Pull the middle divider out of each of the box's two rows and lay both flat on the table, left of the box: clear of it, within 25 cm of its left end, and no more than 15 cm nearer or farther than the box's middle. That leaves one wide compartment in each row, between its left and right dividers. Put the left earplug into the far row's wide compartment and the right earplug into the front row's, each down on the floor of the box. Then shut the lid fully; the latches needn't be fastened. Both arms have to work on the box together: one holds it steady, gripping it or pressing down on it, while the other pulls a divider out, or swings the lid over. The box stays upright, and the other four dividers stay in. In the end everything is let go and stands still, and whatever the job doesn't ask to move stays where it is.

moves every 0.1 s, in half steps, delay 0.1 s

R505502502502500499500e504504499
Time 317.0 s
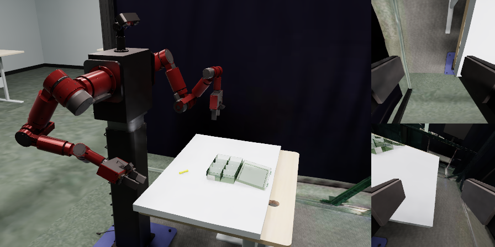C519 R460656532588536470479473406078e335624576 L549655729499600500468500405078e508633744

R519506510509502497500e512514498
R537512525519502493500e526528497
R557516539527502492500e540540494
R577518553533500490500e556550490
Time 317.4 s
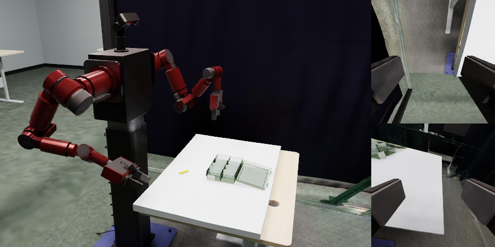C519 R467659536589537473476487404078e340629575 L549655729499600500468500405078e508633744

R596514572539498490500e572558489
R609510588543496491500e586560486
R620502608544492493500e600558483
R624498625544486497500e614554480
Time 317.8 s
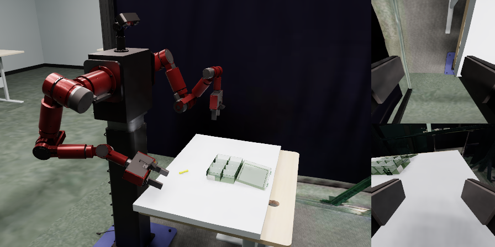C519 R488663555591540488479519404078e357640572 L549655729499600500468500405078e508633744

R623486640540482500500e626546478
R618480651536480504500e636536476
R607476655529478509500e644524475
R593474651519476512500e648508474
